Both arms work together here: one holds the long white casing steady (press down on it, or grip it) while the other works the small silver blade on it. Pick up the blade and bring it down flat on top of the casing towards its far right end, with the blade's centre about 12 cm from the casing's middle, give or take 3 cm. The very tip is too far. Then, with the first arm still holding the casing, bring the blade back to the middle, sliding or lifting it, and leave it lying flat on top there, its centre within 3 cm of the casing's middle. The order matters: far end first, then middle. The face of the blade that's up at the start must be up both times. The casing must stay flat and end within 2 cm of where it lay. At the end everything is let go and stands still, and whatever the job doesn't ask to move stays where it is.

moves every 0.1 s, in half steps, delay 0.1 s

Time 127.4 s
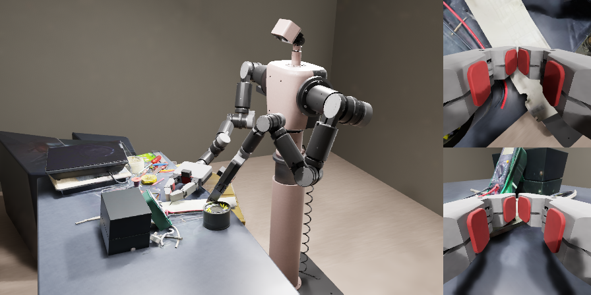C520 R447699649458514410409502542012e515659791 L489702644453586518537500593013e576657611

hold
R500504500
hold
R500504500
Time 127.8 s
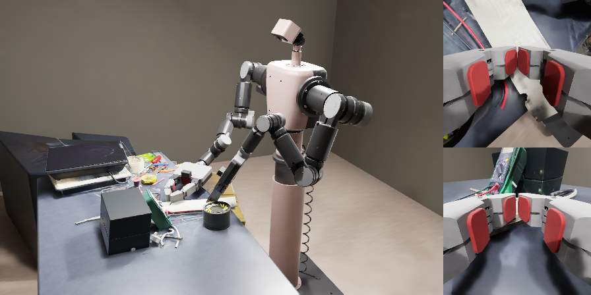C520 R447700649458514410409502542012e515659791 L489702644453586518537500593013e576657611

hold
R500504500
hold
hold
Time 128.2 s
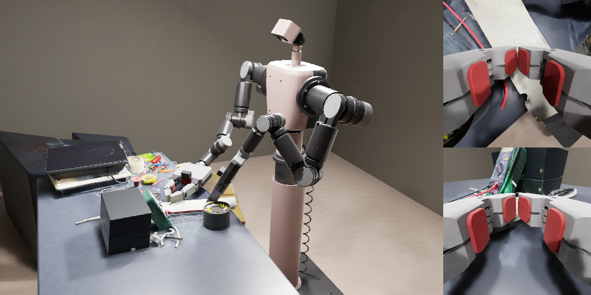C520 R447700649458513410410502543012e514658790 L489702644453586518537500593013e576657611

hold
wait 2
R499500497
R495500496
R493500495
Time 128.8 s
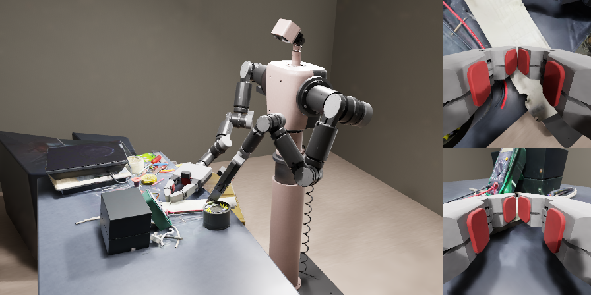C520 R447700649458513410410502543012e513657790 L489702644453586518537500593013e576657611

R494498494
R495496492
R496498494
R497498497
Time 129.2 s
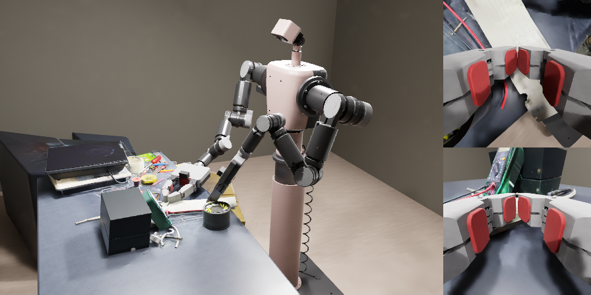C520 R445700649458513410410502543012e512655788 L489702644453586518537500593013e576657611

R497500497e505498493
R495500496
R495500496
R497500497
